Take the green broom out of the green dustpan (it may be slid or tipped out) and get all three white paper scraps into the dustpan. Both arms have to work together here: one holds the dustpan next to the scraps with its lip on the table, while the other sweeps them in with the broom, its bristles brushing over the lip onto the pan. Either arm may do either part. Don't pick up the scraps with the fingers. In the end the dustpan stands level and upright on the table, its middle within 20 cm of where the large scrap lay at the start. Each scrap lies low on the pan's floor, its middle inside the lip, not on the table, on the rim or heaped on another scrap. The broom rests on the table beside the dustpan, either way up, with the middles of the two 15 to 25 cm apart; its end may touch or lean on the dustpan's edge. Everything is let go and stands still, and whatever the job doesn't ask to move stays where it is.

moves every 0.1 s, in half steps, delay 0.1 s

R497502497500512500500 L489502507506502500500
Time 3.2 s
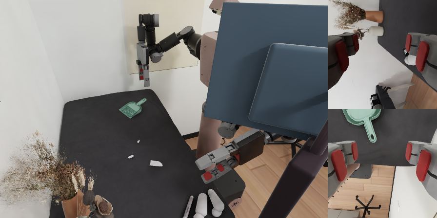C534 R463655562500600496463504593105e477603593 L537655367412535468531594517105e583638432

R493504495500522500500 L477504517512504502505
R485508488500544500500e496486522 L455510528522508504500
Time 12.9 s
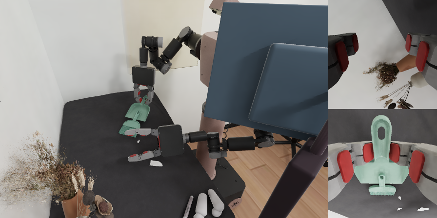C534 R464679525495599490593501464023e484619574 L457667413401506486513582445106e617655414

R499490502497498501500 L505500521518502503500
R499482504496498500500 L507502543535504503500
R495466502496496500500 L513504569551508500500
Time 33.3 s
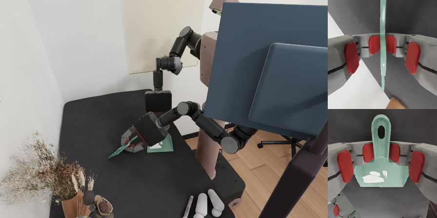C534 R492692467501599486600500506023e501608538 L447688434429569514558569457011e569639390

R500500500502500501509 L500500500498500499508
R500496500500500500518 L503496499499500502515e512516524
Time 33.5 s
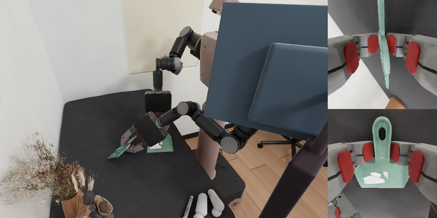C534 R492693467500599487600500505030e501608537 L447688433429569513559569457016e569639391

R499494502500500500521 L507494498500500500518e517520530
R500476504500500500525 L522484498503500499525
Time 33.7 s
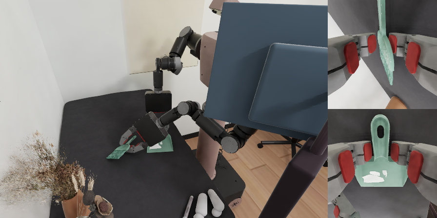C534 R492692467500599487600500505042e501607537 L447687433428568513558569456027e569640392

R500460504500502500519 L534470494500500500521
R498450510500500500525 L540462491500500500529e516514515
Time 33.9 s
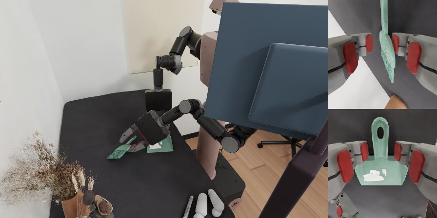C534 R492689468500599487600500505064e500606537 L450684433428568514558569458049e571641394

R497448518500500500518 L538456495500500500521e512512524
R497452531500500500521 L534448496500500500530
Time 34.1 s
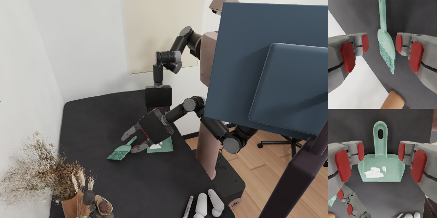C534 R492684469500599487600500505082e499605538 L454681431429569513558569457069e573643395

R497458542500500500515 L532446495500500500523
R497468535500500500512 L525456497500500500519e497500525
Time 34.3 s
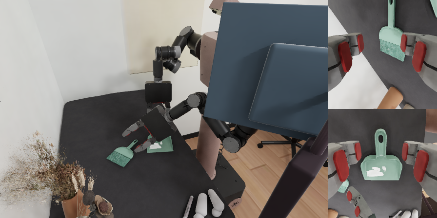C534 R492679473500599487600500505096e498605539 L458675430429569513559569457091e573643396

R497480525500500500507 L516470497500500500511e499502532
R500490513 L509486499
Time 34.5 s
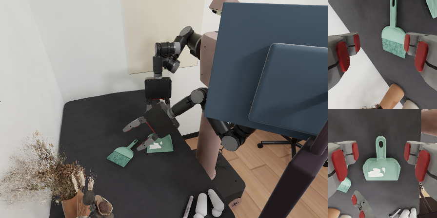C534 R492676477501599487600500505104e496605541 L460671431429569513558569457103e572643398

Re492492504 L502494501
Re495492502 L500500500
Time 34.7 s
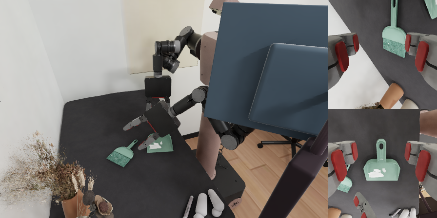C534 R492675478501599487600500505106e496605542 L461669431429569514558569458105e572643400

hold
hold
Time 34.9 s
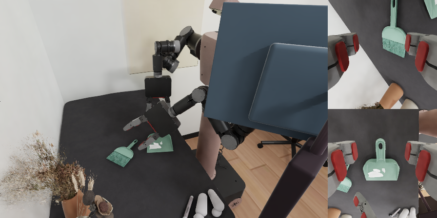C534 R492675478501599487600500505106e495605542 L461670430429569513559569458105e572643400

hold
hold
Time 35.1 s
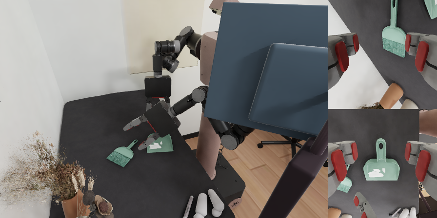C534 R492675478501599487600500505106e495605542 L461670431429569514558569458105e572643400

hold
hold
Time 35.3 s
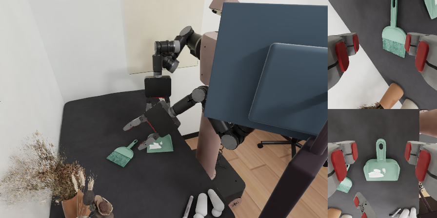C534 R492675478501599487600500505106e495605542 L461670431429569514558569458105e572643400

hold
hold
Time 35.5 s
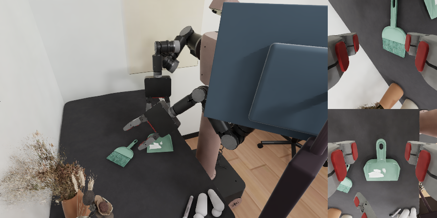C534 R491675478501599487600500505106e495605542 L461670431429569514558569458105e572643400

hold
hold
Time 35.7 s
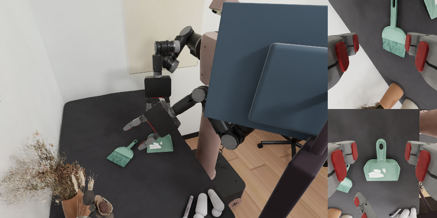C534 R491675478501599487600500505106e495605542 L461670431429569514559569458105e572643400

hold
hold
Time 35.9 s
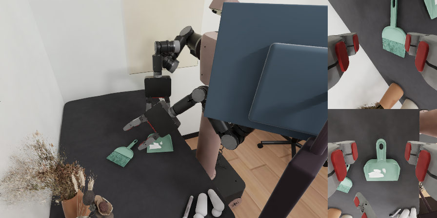C534 R491675478501599487600500505106e495605542 L461670431429569514559569458106e572643400

hold
hold
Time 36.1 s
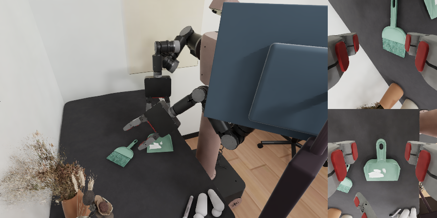C534 R491675478501599487600500505106e495605542 L461670431429569514558569458106e572643400

done
